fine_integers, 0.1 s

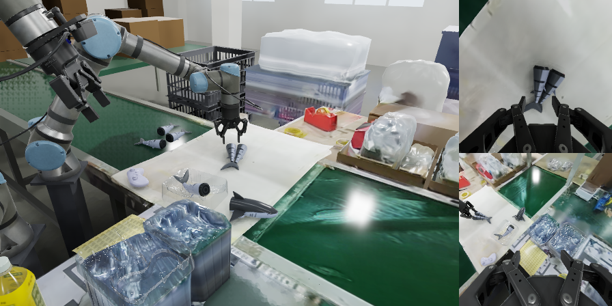R 369 -260 438, 48 1 -88, 2 -100 0, 88. L 691 296 90, 3 -1 -100, 99 10 3, 61. Camera 600 -915 681, 6 88 -47, 100 -7 0
36941,-26013,43784,-30386,-240,-7732,8758,69080,29602,9014,20938,23073,191,6055

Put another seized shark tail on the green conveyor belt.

36941,-26012,43789,-30385,-240,-7733,8760,69646,35708,7042,22326,21998,29,6031
